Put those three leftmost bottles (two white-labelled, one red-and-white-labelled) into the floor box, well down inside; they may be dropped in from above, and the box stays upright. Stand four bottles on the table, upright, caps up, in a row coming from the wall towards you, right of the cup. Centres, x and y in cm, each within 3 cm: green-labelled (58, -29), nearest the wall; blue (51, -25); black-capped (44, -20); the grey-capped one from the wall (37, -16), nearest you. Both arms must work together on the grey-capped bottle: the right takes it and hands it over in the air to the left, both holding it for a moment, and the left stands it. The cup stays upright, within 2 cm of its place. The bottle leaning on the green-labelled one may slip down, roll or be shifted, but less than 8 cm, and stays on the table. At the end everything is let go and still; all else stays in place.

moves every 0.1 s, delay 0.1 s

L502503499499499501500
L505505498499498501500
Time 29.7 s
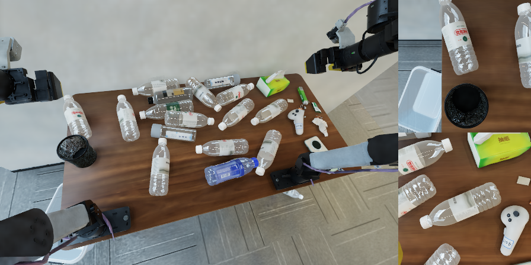C561 R612591373488587548598502521095 L412596323490589545597499523094

L513512495497497502500
L522515492497496502500
L530517489497497502500
L531518489497497501500
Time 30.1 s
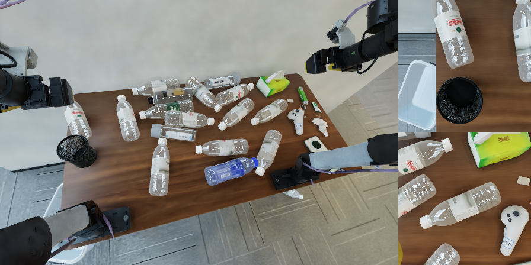C561 R612591373488587548598502521095 L418601322490591541598501522094

L532519490497498500500
L531521491497498500500
L531522491497498499500
L531521490497499499500
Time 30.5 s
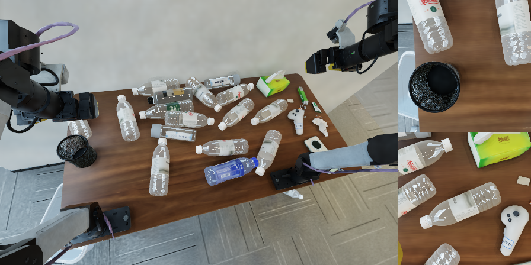C561 R612591373488587548598502521095 L430609319492593536598501518094

L531521491498499498500
L531522491498499498500
L531523491498499498495
L531522491497500498495
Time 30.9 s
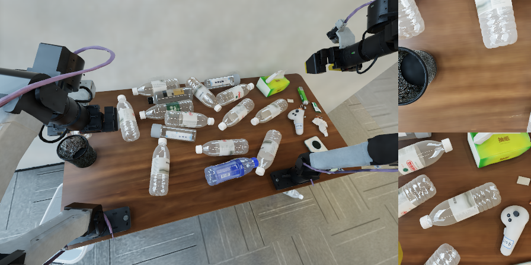C561 R612591373488587548598502521095 L442617316496595531599499513094

L531522491497500498500
L531523492498500498500
L532524492497500498500
L532524492497499498500
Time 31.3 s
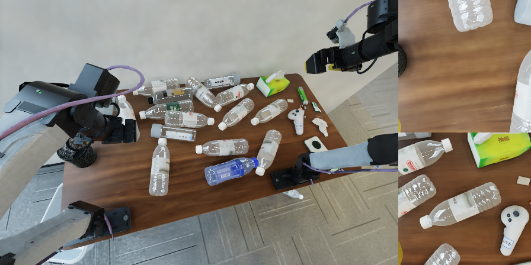C561 R612591373488587548598502521095 L454625313501596527600497508090

L532524493497499498495
L532526492497499499495
L532526491496499500500
L532525491496499500500
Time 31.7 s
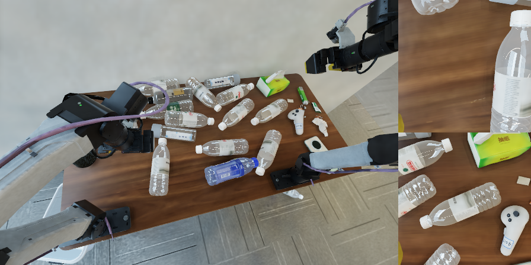C561 R612591373488587548598502521095 L466633309504597523600495504086

L530524491496498501500
L526522491496498502500
L520518491497498502500
L514515492497498503500
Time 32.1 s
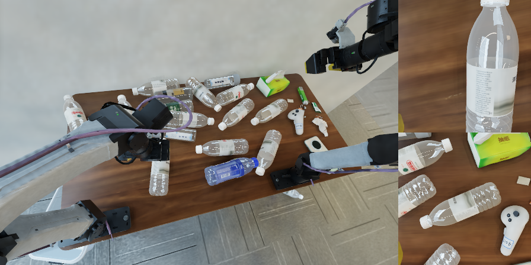C561 R612591373488587548598502521095 L477641306505598518600495501086

L510513492497499503500
L508512492497499504500
L506511492498500504500
L504509493498500504500
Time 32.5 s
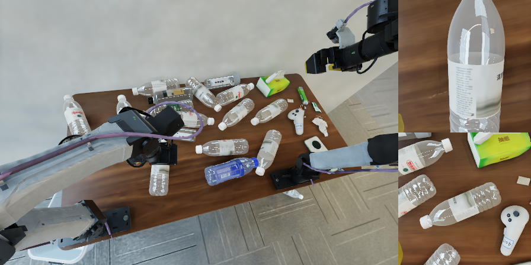C561 R612591373488587548598502521095 L482644305504599515600496500086

L501507494498499504500
L500507494498499504500
L500507494498500504500
L501507494498500504500
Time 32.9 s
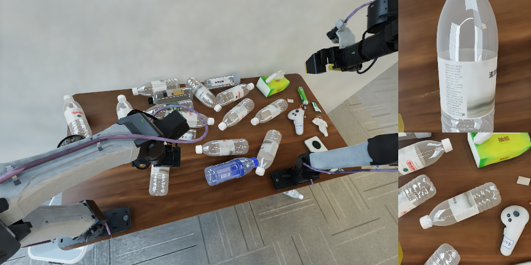C561 R612591373488587548598502521095 L485646304504599514600496500086

L500507494498500504500
L498505495498499504500
L496503496499499503500
L496502496499499503500
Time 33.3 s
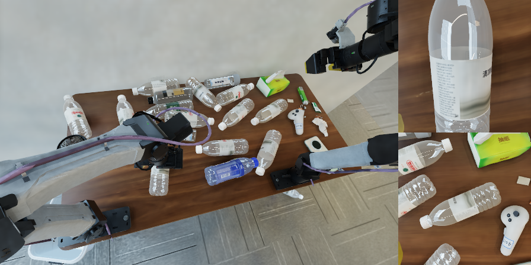C561 R612591373488587548598502521095 L486648303503599513600497500086

L495502496499500503500
L495502496499500503500
L495502496499500503500
L495502496499500503500
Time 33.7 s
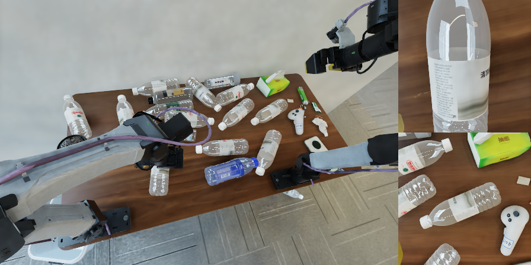C561 R612591373488587548598502521095 L486648303504599514600496500086

L495502497499500503500
L496501498
L498501500
L499500500
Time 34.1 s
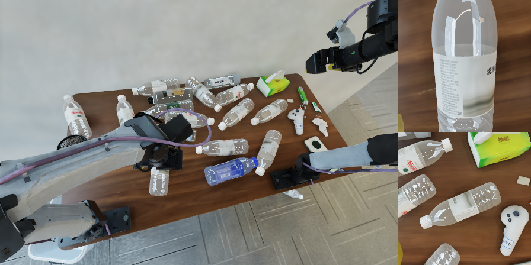C561 R612591373488587548598502521095 L485648302501599513600499500086

hold
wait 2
L505505505502500498500
L509510509503500496500
L511521512504501495500
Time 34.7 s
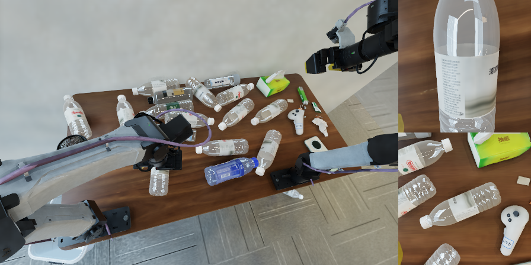C561 R612591373488587548598502521095 L485649302501599513600499500086

L512529515505501494500
L508531512504501496500
L506527510503501497500
L505520510502501497500
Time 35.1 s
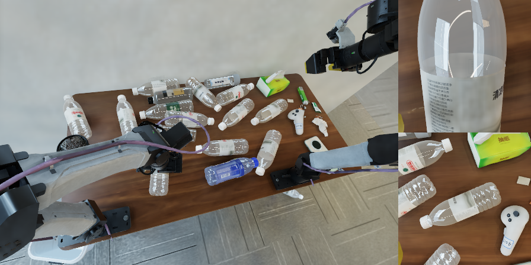C561 R612591373488587548598502521095 L486659303501599513600499500086

L504512509503501497500
L503510508502501498500
L502510506
L500510505500501499500
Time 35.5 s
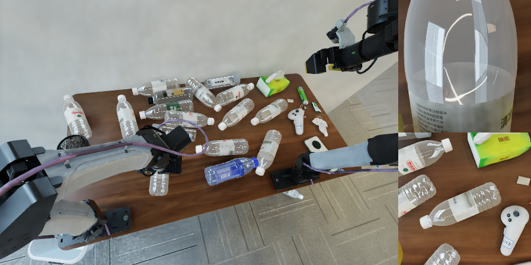C561 R612591373488587548598502521095 L486663304502599514600498500086

L499510504
L499508504500501500500
L501506504
L501506504
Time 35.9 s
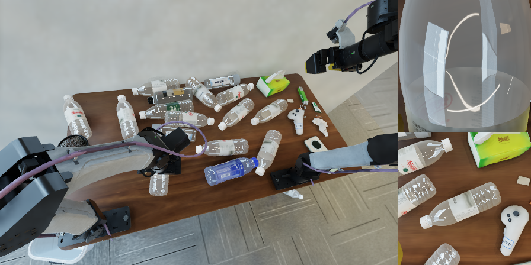C561 R612591373488587548598502521095 L485667304500599513600500500086

L500507503
L500506503
L500504504500501499494
L502501505501501499494
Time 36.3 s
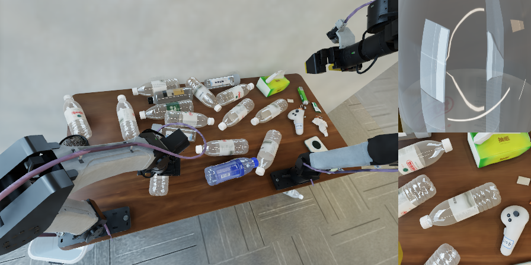C561 R612591373488587548598502521095 L484668303500599512600500500085

L502500505501501499488
L502500504501501499488
L502500504501501499493
L502500504
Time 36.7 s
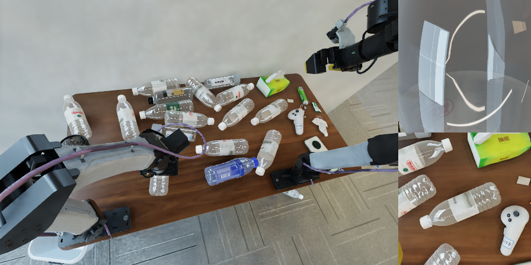C561 R612591373488587548598502521095 L485669303500599512600500500070

L501499503
L501499502
L501499501
L501499501500500499494
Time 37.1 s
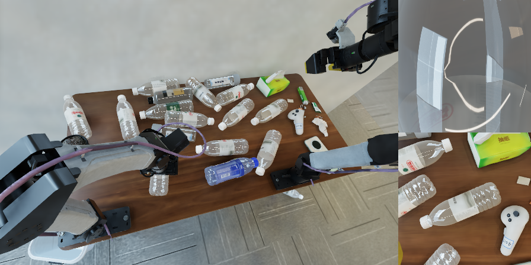C561 R612591373488587548598502521095 L485669304500599513600500499070

L501499501500500499494
L501499501500500499488
L501499500500500499488
L501499500500500499488
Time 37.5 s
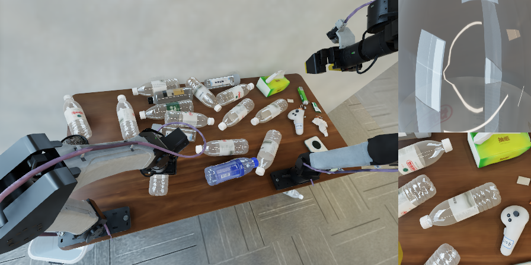C561 R612591373488587548598502521095 L485669304500599513600500499058

L501499500500500499490
L501499500500500499492
L501499500500500499494
L501499500500500499494
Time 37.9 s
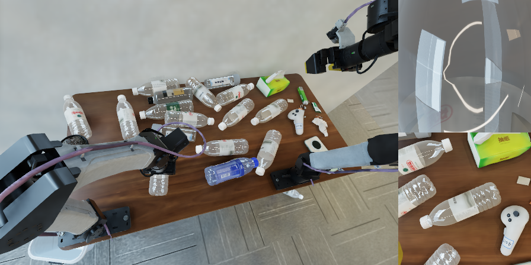C561 R612591373488587548598502521095 L485669304500599513600500499053

L501499500500500500504
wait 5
L497496495499499501500
L493494491498499502500
L485487482496499504500
L478481475495499505500
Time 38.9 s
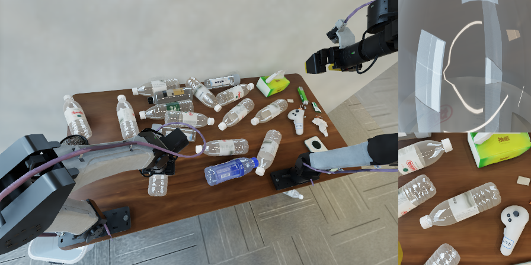C561 R612591373488587548598502521095 L484668304500599512600501499053

L477474472496500504500
L478471471496502503500
L474475475495503503500
L469478480494504503500
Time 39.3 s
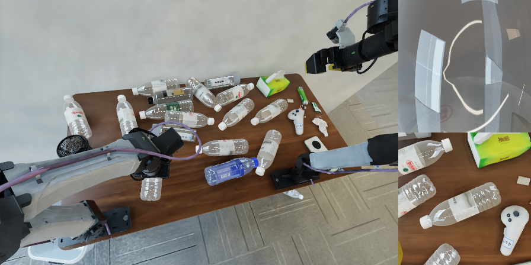C561 R612591373488587548598502521095 L479659298500599512600500498053

L462482486494503503500
L457484491493503503500
L455485491493503503500
L455485490492504504500
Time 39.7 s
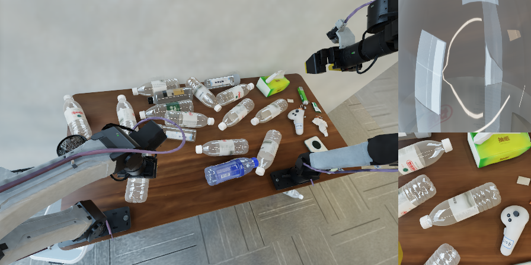C561 R612591373488587548598502521095 L468652296500600509600500499053

L458483489493504503500
L460481490494504503500
L461479491494504503500
L462479491494503503500
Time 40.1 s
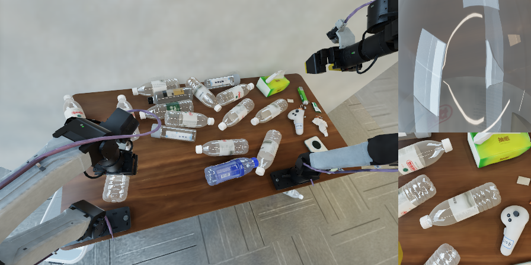C561 R612591373488587548598502521095 L454647296498600505600502502053

L462479491495503503500
L462479490495503503500
L461480491496503504500
L461481492497502505500
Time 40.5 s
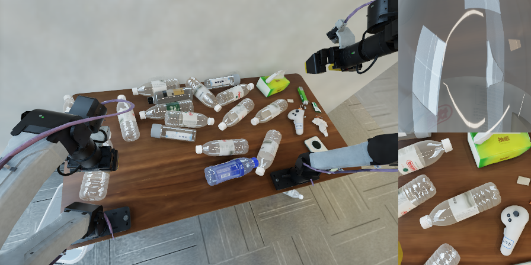C561 R612591373488587548598502521095 L442640295496600503600504507053

L459483493497502506500
L458485493498501507500
L456488494498501507500
L455492495498501507500
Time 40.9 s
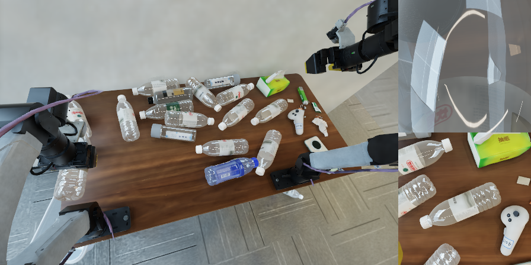C561 R612591373488587548598502521095 L428634294492600502599508512053

L454496496499501507500
L454499498500501507500
L453502499501501508500
L452505501501501508500
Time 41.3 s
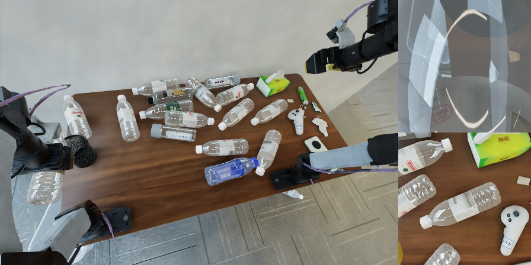C561 R612591373488587548598502521095 L414633291487599500597513518053

L452509501502502507500
L453512501502502507500
L454517499502503506500
L457522498501504505500
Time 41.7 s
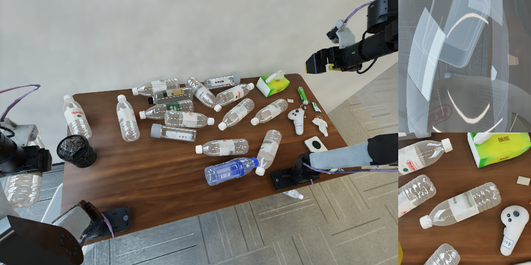C561 R612591373488587548598502521095 L399635289481598501596518523053

L459526496501505503500
L460527497502506502500
L461529497503507501500
L463530497503508500500
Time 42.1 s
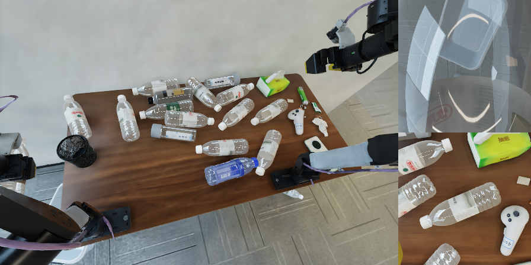C561 R612591373488587548598502521095 L387642285479598501595520523053

L466532496504509499500
L467533495504510498500
L469533493504511497500
L471534493504512496500
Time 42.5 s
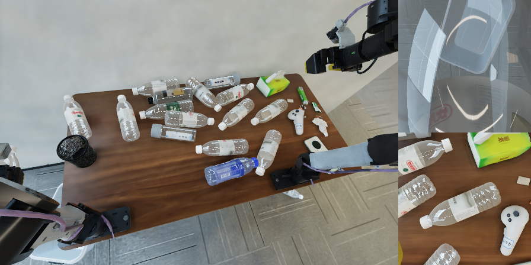C561 R612591373488587548598502521095 L376651281482598502597517519053

L473533493505513495500
L472531493506513495500
L470528492506512495500
L471524494506511496500
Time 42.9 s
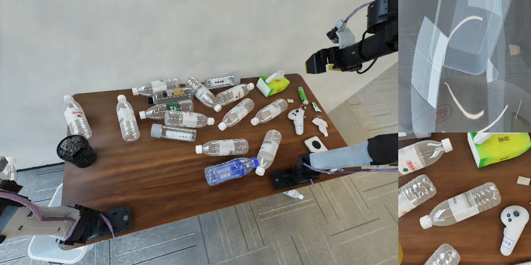C561 R612591373488587548598502521095 L369663276491599505599508512053

L478518497505510497500
L484515498505509497500
L487513499505507497500
L488513498504505497500
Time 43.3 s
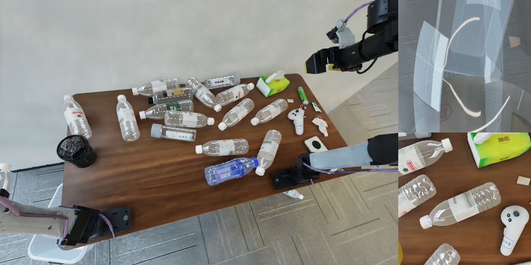C561 R612591373488587548598502521095 L361668273495600508600505505053

L491513499504504497500
L494511500504504497500
L496509501504503497500
L496508501504503497500
